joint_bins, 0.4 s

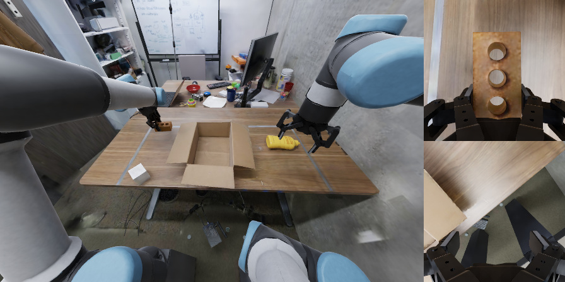R joints -204 -116 116 -88 -90 17, 327 -245 299, -3 2 -100, -66 -75 0, 85. L joints -176 -61 90 -118 -105 89, 642 364 113, 1 -26 -97, -100 -8 1, 48. Camera 32 17 615, 69 3 -72, 2 -100 -2

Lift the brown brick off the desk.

128 128 128 128 128 128 255 128 126 127 131 128 128 23
